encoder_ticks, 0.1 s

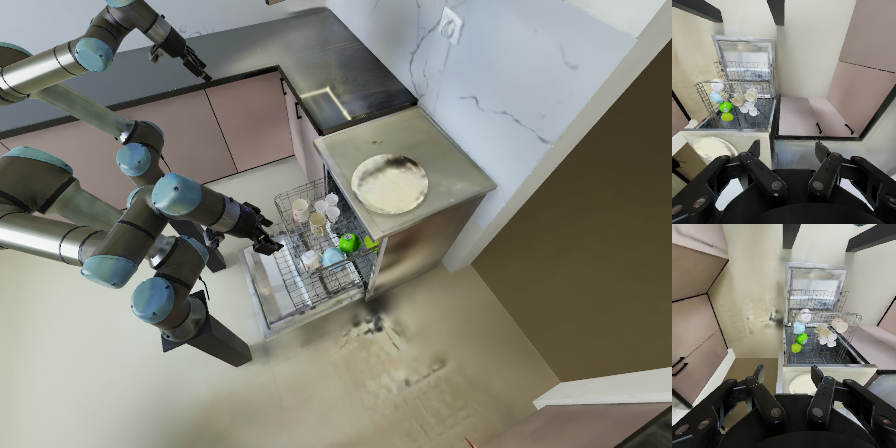R joints 50 -130 123 -107 -72 -36, 378 -335 979, 49 1 -87, -2 100 0, 77. L joints 73 -128 112 -104 -82 -15, 371 364 1057, 50 -1 -87, -1 100 -1, 88. Camera 357 -774 1681, 23 49 -84, 91 -42 0
2620,573,3446,832,1234,1637,77,2874,597,3326,864,1111,1873,88

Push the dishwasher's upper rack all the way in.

2709,571,3582,671,1207,1706,58,2874,597,3326,864,1111,1873,88
